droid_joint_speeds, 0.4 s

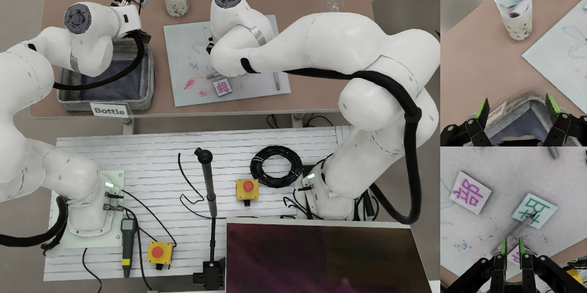R joints 52 -1 -8 -134 0 134 76, 365 -68 47, 0 0 -100, -50 -87 0, 22. L joints -21 -22 -1 -158 0 169 15, 469 220 129, 51 -19 -84, -54 -83 -13, 88. Camera -265 -25 1155, 30 -1 -95, -4 -100 0

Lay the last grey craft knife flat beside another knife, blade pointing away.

[0.01, 0.05, 0.02, 0.06, 0.00, -0.01, 0.47, 0.75, 0.00, 0.00, 0.00, 0.00, 0.00, 0.00, 0.00, 0.00]
